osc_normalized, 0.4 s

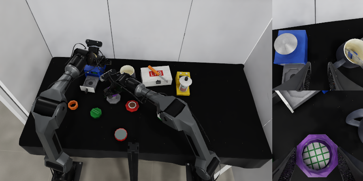R 386 120 75, 39 35 -85, 67 -74 0, 60. L 481 176 191, 61 -16 -78, -21 -98 4, 26. Camera -243 -19 961, 58 1 -81, 2 -100 0

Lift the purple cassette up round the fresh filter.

[-0.007, 0.004, -0.007, 0.000, 0.000, 0.000, -0.04, 0.000, 0.000, 0.000, 0.000, 0.000, 0.000, 0.48]
